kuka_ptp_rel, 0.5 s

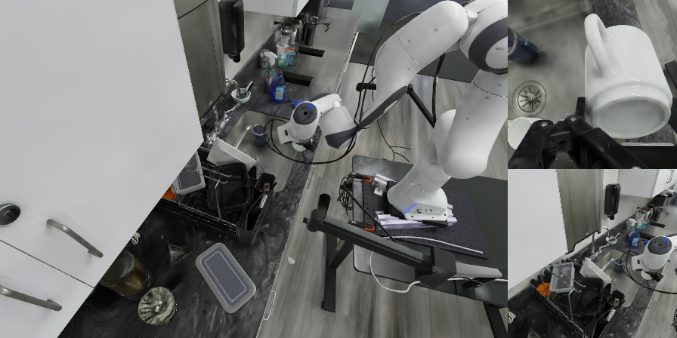R joints -6 6 5 -140 -47 135 -32, 468 -105 321, -1 -52 -86, -92 34 -19, 76. Camera 479 675 1067, 15 -62 -77, -97 -24 0

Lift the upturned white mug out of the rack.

PTP_REL {A1 3.83, A2 10.26, A3 -2.18, A4 0.93, A5 -13.83, A6 -6.66, A7 10.97}
GRIP(35.2)
